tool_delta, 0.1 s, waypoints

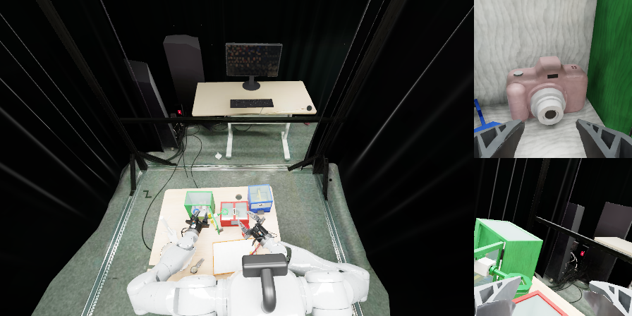R 25 1036 438, -67 2 75, 72 -25 65, 55. L -235 1202 538, 20 34 92, 98 0 -21, 42. Camera 1274, -1 77 64, 100 1 0

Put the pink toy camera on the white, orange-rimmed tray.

R500500500501499500501 L500499519500500500499
